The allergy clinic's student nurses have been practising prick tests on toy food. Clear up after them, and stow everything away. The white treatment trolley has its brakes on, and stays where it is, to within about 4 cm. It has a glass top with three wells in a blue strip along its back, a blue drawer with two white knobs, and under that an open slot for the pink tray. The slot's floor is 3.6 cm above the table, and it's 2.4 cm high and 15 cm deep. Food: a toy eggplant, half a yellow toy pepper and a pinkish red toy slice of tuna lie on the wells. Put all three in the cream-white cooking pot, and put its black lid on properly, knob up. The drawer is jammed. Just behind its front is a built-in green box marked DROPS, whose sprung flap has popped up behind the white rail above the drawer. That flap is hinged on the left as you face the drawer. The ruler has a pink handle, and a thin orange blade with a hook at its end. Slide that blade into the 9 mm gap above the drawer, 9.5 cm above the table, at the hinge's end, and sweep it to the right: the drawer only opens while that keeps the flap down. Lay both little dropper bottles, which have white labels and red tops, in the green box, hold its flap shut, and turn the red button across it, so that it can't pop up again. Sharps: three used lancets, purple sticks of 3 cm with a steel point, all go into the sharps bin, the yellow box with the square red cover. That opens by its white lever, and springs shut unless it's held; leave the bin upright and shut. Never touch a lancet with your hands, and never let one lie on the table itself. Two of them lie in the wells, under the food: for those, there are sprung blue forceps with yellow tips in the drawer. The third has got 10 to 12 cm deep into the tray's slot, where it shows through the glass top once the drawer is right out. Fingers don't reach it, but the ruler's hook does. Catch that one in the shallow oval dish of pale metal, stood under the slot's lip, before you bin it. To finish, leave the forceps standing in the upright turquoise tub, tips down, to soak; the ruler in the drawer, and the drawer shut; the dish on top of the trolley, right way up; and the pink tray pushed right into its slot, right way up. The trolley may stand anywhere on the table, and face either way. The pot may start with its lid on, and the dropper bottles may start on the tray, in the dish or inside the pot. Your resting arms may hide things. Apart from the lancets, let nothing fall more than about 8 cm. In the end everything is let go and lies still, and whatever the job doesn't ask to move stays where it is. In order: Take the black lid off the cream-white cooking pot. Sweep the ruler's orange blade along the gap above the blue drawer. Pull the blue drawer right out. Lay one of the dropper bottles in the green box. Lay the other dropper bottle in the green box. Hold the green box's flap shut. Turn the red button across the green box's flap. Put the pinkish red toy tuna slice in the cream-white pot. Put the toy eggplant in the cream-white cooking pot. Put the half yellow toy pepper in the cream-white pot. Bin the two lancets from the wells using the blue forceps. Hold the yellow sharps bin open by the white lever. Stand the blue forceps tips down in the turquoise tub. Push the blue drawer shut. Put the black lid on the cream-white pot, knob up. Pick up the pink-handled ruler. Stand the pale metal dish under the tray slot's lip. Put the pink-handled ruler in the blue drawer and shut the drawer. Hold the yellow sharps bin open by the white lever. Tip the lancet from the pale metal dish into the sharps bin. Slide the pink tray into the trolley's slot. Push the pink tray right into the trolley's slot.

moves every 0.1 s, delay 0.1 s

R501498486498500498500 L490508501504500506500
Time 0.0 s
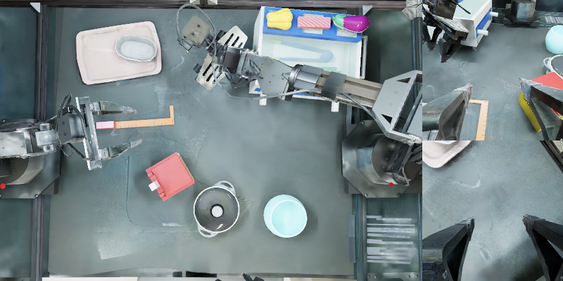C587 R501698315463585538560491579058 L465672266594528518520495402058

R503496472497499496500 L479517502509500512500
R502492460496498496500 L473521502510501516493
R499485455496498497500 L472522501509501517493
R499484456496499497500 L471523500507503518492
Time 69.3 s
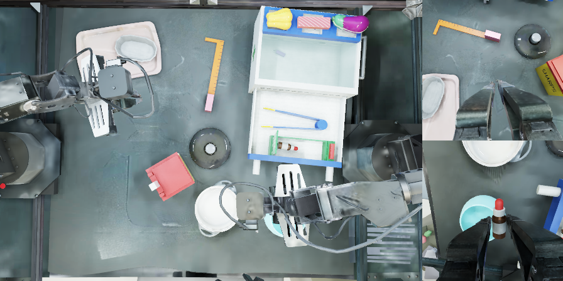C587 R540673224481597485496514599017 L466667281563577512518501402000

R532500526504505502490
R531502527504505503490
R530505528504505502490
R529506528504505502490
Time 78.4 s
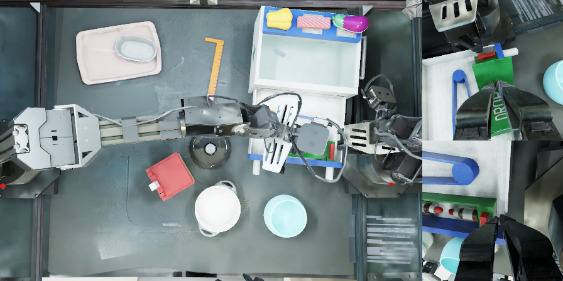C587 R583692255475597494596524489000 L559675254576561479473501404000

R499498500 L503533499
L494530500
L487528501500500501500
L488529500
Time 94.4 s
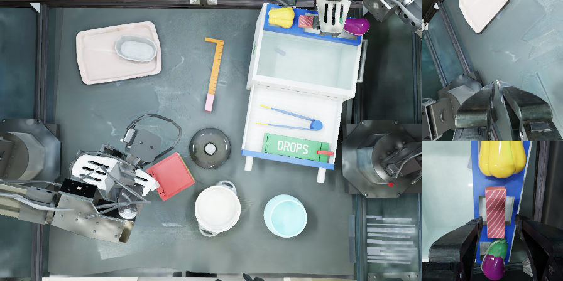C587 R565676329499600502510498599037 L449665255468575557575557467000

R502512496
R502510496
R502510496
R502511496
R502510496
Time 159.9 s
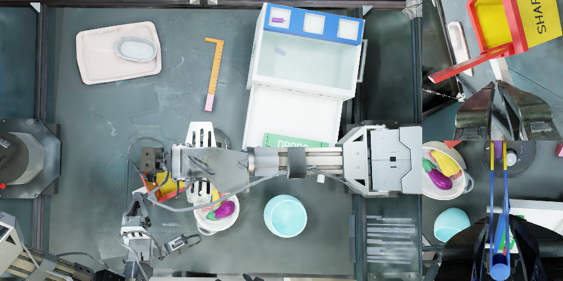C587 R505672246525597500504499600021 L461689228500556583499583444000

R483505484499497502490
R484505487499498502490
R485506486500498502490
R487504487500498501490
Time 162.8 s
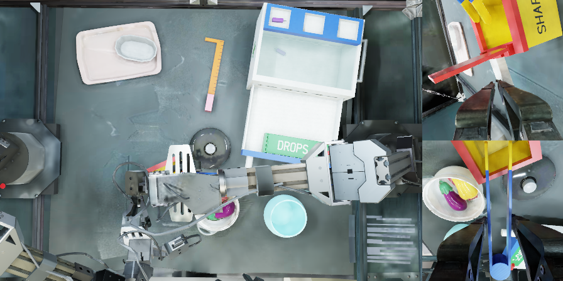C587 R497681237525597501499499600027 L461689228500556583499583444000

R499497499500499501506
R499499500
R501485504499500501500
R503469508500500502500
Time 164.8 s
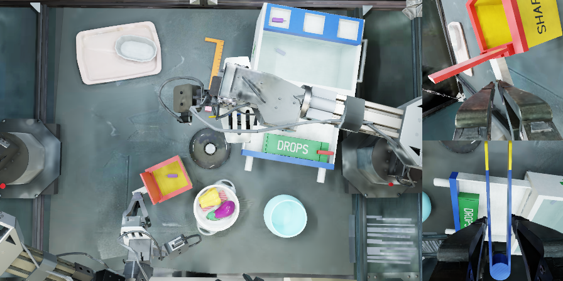C587 R523661277520598500501499600027 L461689228500556583499583444000

R525507535
R525507535
R525508536
R525508535
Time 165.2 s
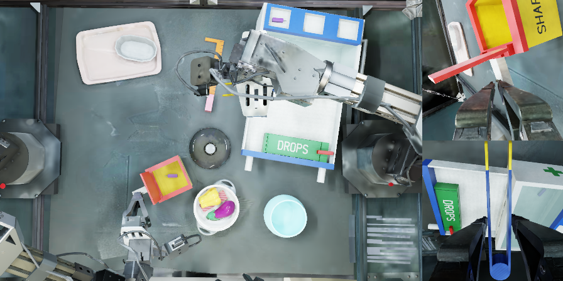C587 R531661289520598501502499600027 L461689228500556583499583444000

R525508535499502497500
R525508535499502497500
R525508534499501497500
R526508535
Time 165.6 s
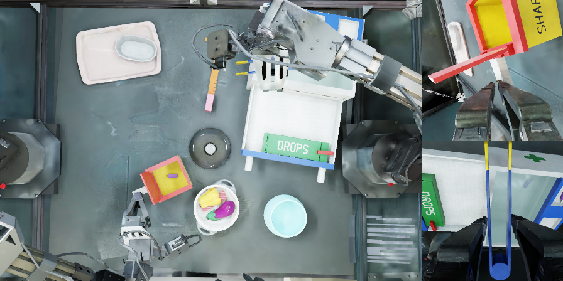C587 R539661301520598501503499600027 L461689228500556583499583444000

R525510535499501497500
R525512535498502497500
R524512535498502497500
R524511535498502497500
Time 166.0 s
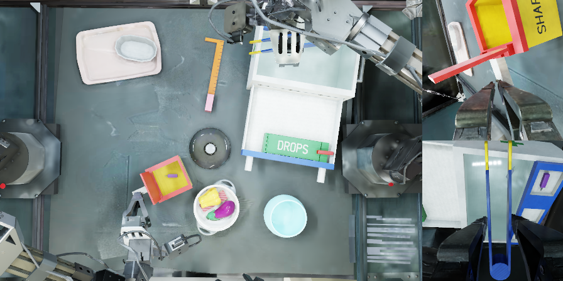C587 R546661312520598501504498600027 L461689228500556583499583444000

R516512524498501497500
R514511522
R513510522
R513510523
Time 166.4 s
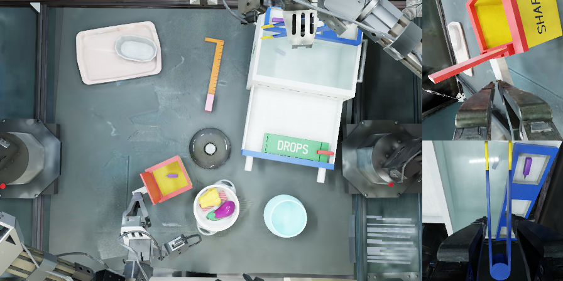C587 R552662319521598501504498600027 L461689228500556583499583444000

R510510518498501498500
R509511515498501498500
R508511513498500498500
R508510514498500498500
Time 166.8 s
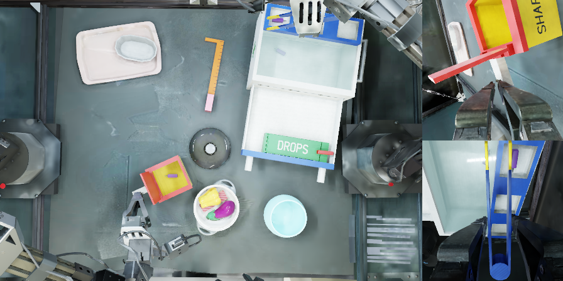C587 R555662324521598501505498600027 L461689228500556583499583444000

R508510513498501497500
R507511512498501497500
R507511511498500498500
R507511511497500498500
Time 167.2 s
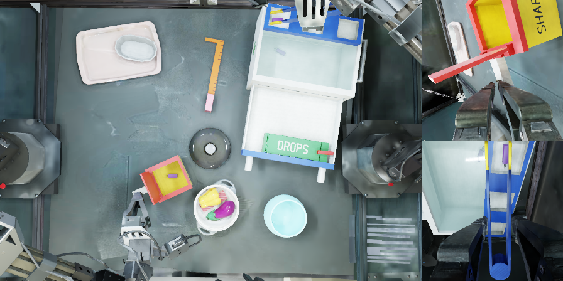C587 R556662326521598501505498600027 L461689228500556583499583444000

R507510511497501498500
R505510508497501498500
R503510505498500498500
R502511504498500498500
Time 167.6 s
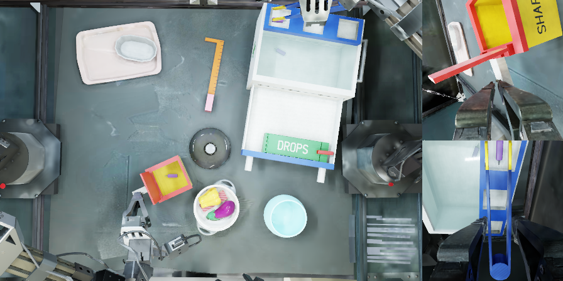C587 R558662328521598501506498600027 L461689228500556583499583444000

R502510503498500498500
R502510503497500498500
R502510503497500497500
R502508503
R502504502
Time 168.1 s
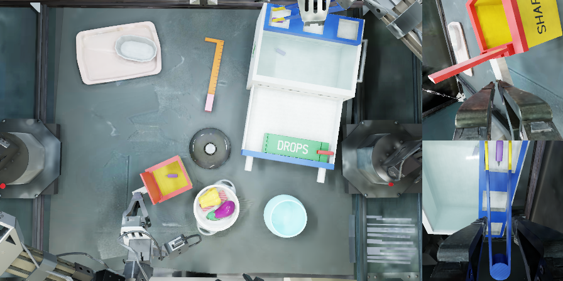C587 R558664329522597499506499600027 L461689228500556583499583444000

R501502501
hold
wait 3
R506504500500499501500
R510506500
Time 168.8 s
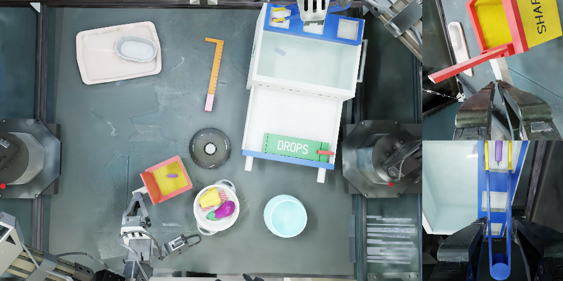C587 R558665329523597499505500600027 L461689228500556583499583444000

R513508499
R510503497
R506504497
R502505497
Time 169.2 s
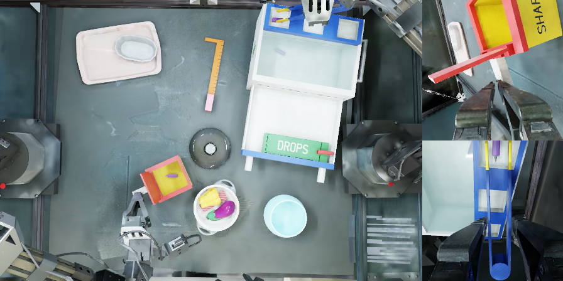C587 R561667330523597499505500600027 L461689228500556583499583444000

R501507497
R502508497
R502509498
R502508497
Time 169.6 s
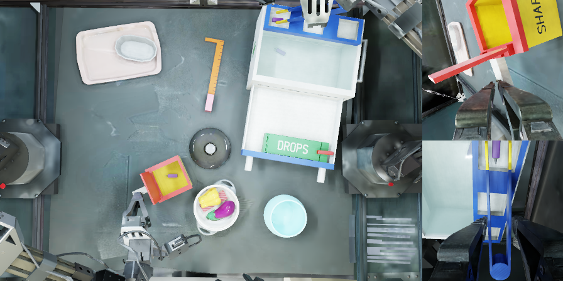C587 R561670330522598499505500600026 L461689228500556583499583444000

R502505497
R502503497
R502503497
R502503497
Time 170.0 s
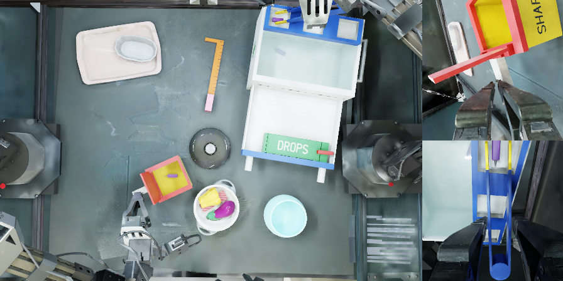C587 R561670330522598499504500600026 L461689228500556583499583444000

R502503497
R502502497
R501500498
hold
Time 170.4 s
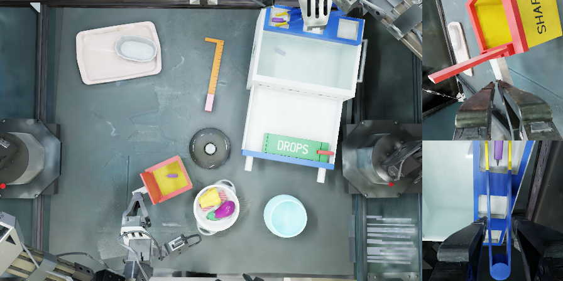C587 R562671330523597499504500600026 L461689228500556583499583444000

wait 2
R500499500500500500490
hold
R500499500500500500488
R500499500500500500491
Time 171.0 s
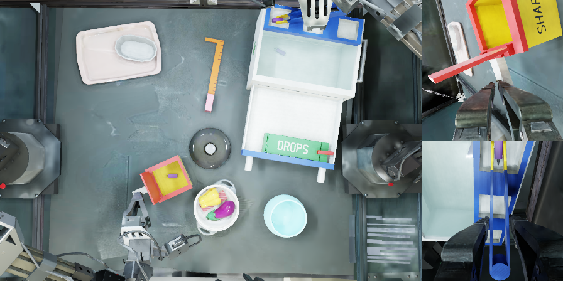C587 R562671329523597499505500600021 L461689228500556583499583444000

R500499500500500500491
R499499501501500500491
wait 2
R498489500
R497478499501500501490
R490477488
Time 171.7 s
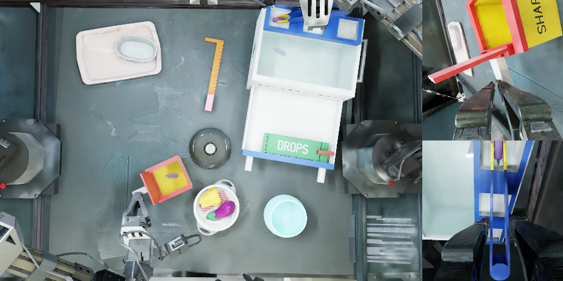C587 R562669329523597498506500600021 L461689228500556583499583444000

R483481477
R476489469501498501490
R473495466500497501490
R475499465
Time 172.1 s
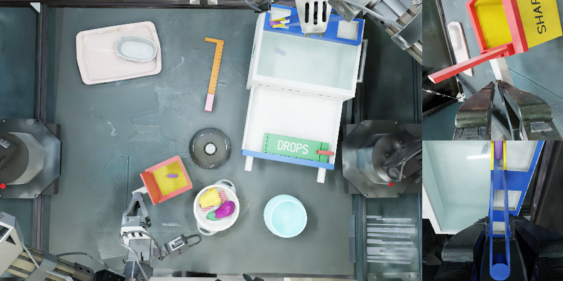C587 R556663321521598501505498600021 L461689228500556583499583444000

R477503464
R477503464
R477503464
R476505464499498499490
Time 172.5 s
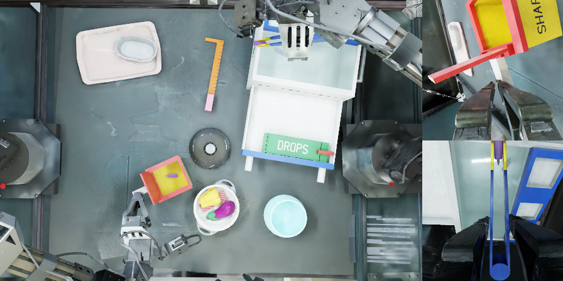C587 R548663311521598501505498600021 L461689228500556583499583444000

R476506465
R476505465
R476505465498498499490
R475505465
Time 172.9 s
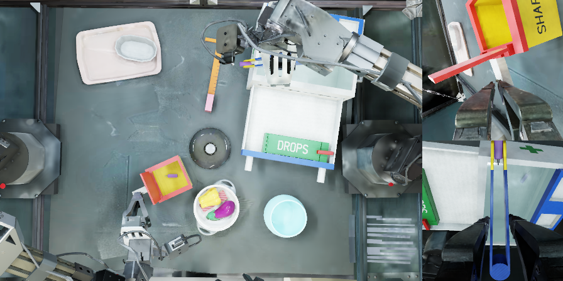C587 R539663297521598501504499600021 L461689228500556583499583444000

R474504466
R473504466
R474504466
R474505466499498499490
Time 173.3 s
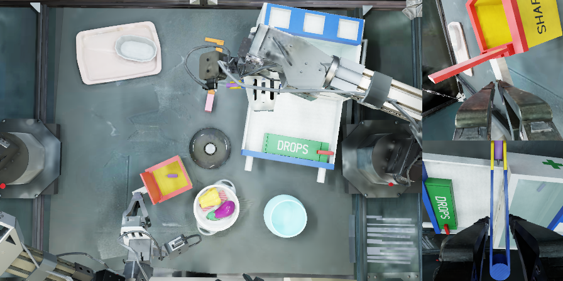C587 R532663287522598500503499600021 L461689228500556583499583444000

R473504465
R474505466
R473505465
R474506465499498500490
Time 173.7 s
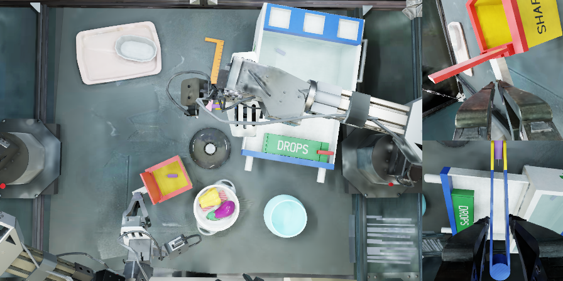C587 R523664274522598500503499600021 L461689228500556583499583444000

R474506465
R474507465
R474508465500498499490
R474510465
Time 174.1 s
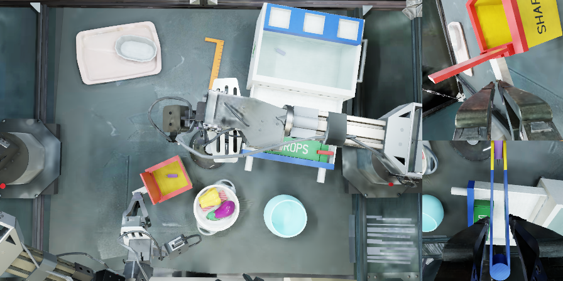C587 R515665263522598500502500600021 L461689228500556583499583444000

R475511465
R475512465
R475513465499498500490
R476516465
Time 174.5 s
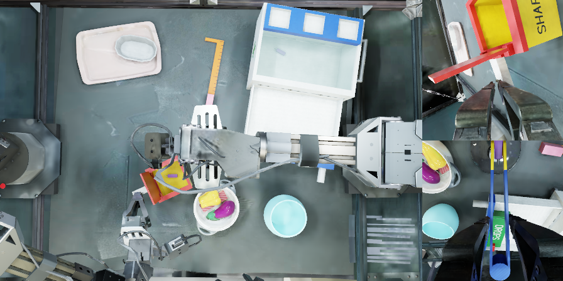C587 R507668252522597500501500600021 L461689228500556583499583444000

R477516467
R484512477
R487511480
R487511483
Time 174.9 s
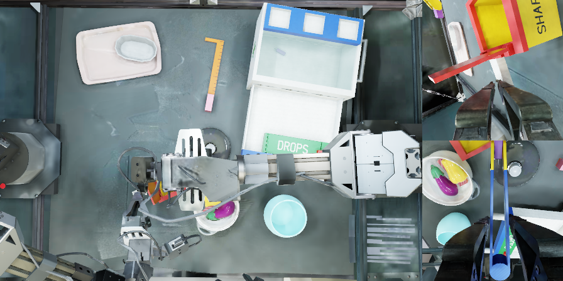C587 R501672243522597500500500600021 L461689228500556583499583444000

R487512482
R490510483
R493511488
R496512492500498500490
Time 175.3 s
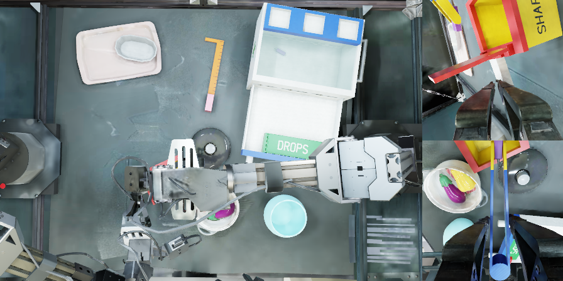C587 R498675239523597500500500600021 L461689228500556583499583444000

R497511495
R498512495
R500514496
R500515496
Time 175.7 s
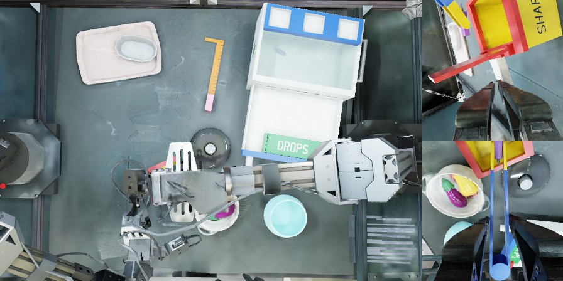C587 R497677238521598500499500600021 L461689228500556583499583444000

R500514496
R501510496
R501508496
R502507497
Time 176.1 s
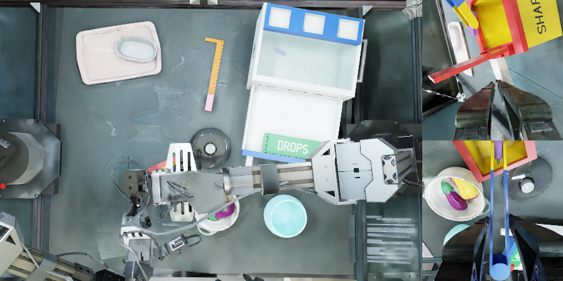C587 R496679238521598500499500600021 L461689228500556583499583444000

R501506497
R501505497
R501505497
R501504497
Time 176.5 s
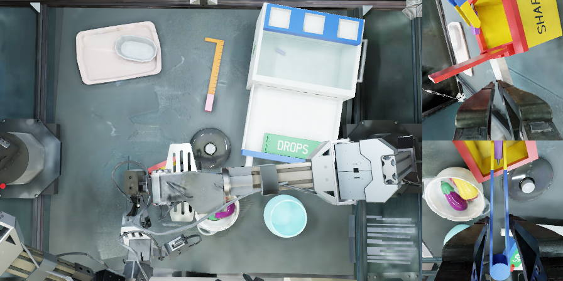C587 R497680238522598500499500600021 L461689228500556583499583444000

R501503498
R501502499
hold
hold
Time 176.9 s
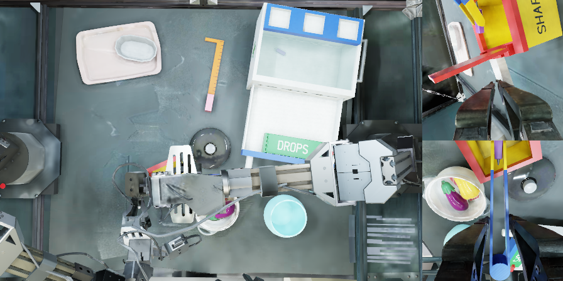C587 R497680237523597500498500600021 L461689228500556583499583444000

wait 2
R500501500500500499514
hold
R499499500500500500496
R498497500500501501488
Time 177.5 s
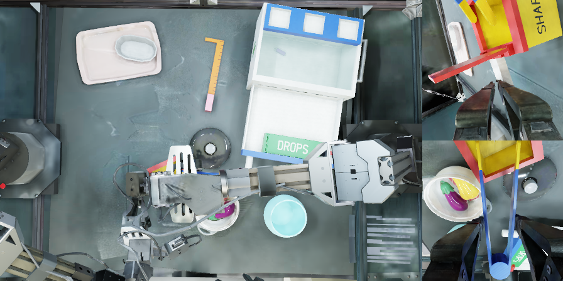C587 R497681237524597501498500600032 L461689228500556583499583444000

R498497500500500501491
R498497500
R499498500
hold
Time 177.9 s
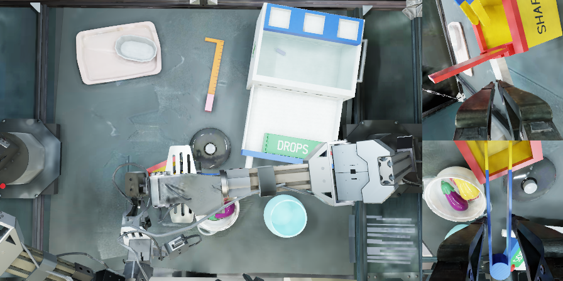C587 R497681237523597500498500600027 L461689228500556583499583444000

R500499500500500500506
hold
R505487498499501500500
R510474495499503500500
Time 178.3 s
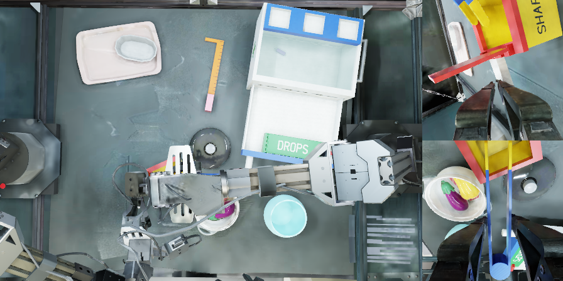C587 R497680237524597500498500600027 L461689228500556583499583444000

R521474489498507498500
R530479485498510497500
R537488481497511494500
R539493481496511493500
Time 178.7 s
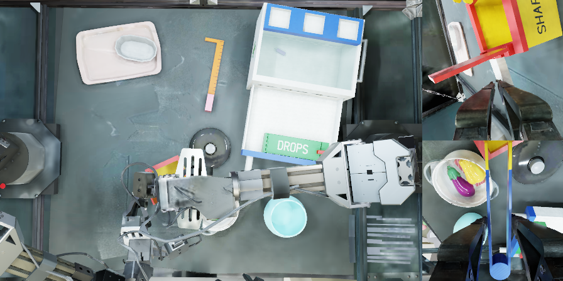C587 R504675234527596497508501600027 L461689228500556583499583444000

R539494481496511493500
R539494482497511492500
R540495482497512492500
R540495481496512492500
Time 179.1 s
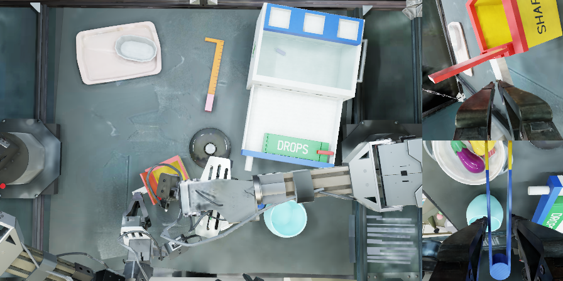C587 R517673227535593489522503597027 L461689228500556583499583444000

R540496481496512492500
R540496481496511492500
R540496481496511492500 L505490503498500503500
R540497481496512492500 L511479505494500507500
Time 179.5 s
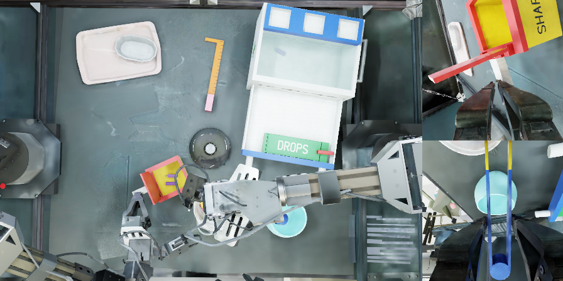C587 R531672220542588478538505592027 L462689228500556583497583444000

R540498481497512491500 L516478509492499512500
R540498481497512491500 L519481513490498514500
R540498481496512491500 L521486515490498516500
R540498481496512491500 L522491514490498516500
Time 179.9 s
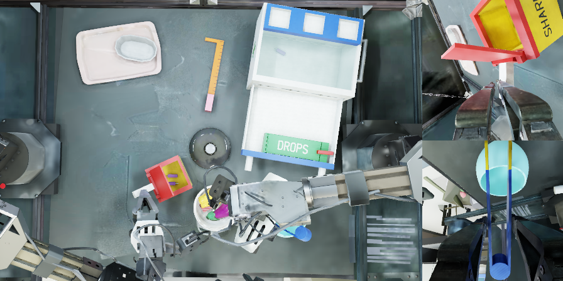C587 R544670213545583469552503585027 L468683231490563577482575436000

R527500488497508494500 L515496510493498510500
R525501489498506494500 L513497509495498507500
R525501490498507493500 L513497508496499507500
R525500489498507494500 L514497508496499507500
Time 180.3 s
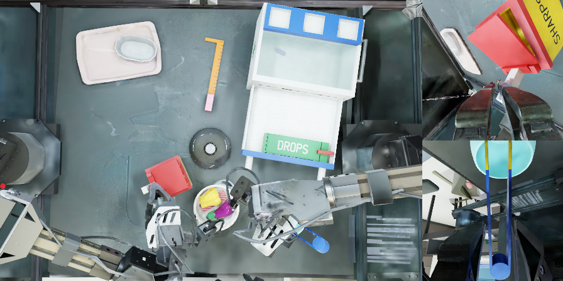C587 R552670209547580462560502580027 L473681234481567572473567431000

R519501491498505495500 L511497508497498505500
R512502495499503496500 L506494506498498503500
R507504498499501496500 L504491504
R506505499500501497500 L504489503
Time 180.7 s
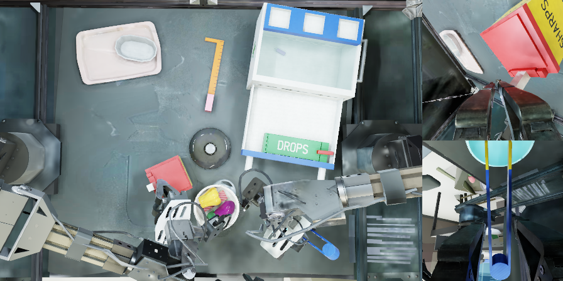C587 R555669207547578459563502577027 L475680236477567570471564429000

R505504499500501497500 L504489503
R505505499500500497500 L504489504
R504504499500500497500 L504489505
R505505499500500496500 L503489505
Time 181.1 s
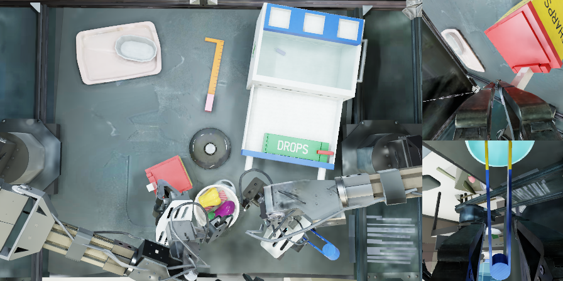C587 R556670207548578459564502577027 L476677236477567570470564429000

R504505500500501497500 L503491504
R502504500 L502492503
R501502500 L502494503
L503494503
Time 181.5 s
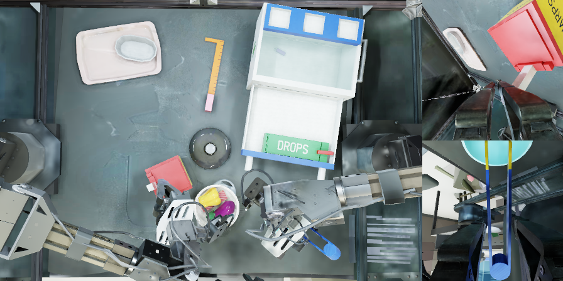C587 R557670207549577459564500577027 L476676236476567570470564429000

L502494503
L502495503
L501495503
L501496502
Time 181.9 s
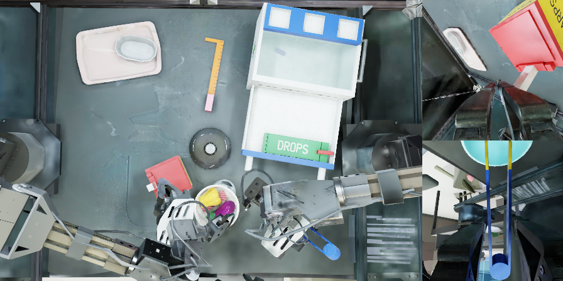C587 R557671207549577459564500577027 L476676237476567570471564429000

L500496500
L501497500
hold
hold
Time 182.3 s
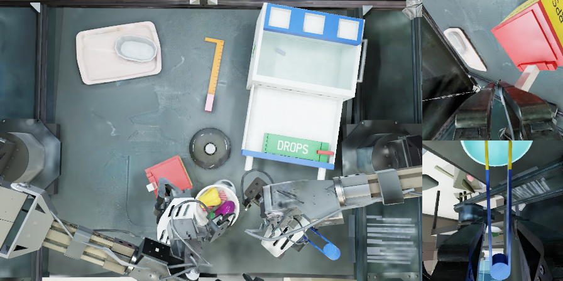C587 R557671207549577459564500577027 L477675237477568570471564429000

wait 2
R500512500499499498500
R500524499498498497500
R500531500498498498500
R500532500
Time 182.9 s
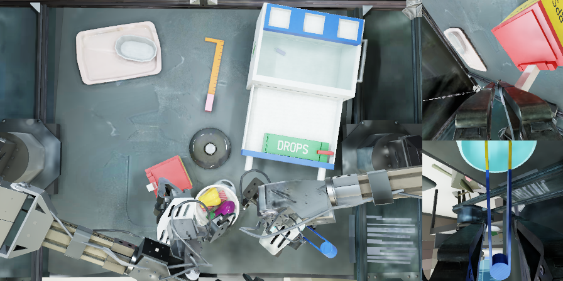C587 R557677207552575459563499578027 L477675237477568570471564429000

R500530501
R500525501
R500520501
R500513501
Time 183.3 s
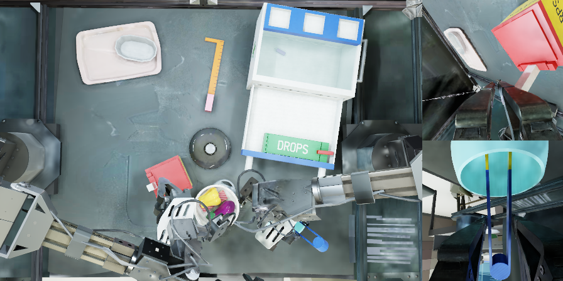C587 R557687207552575459563499578027 L477675237477568570471564428000

R500510501
R500510501
R500510501
R500509501
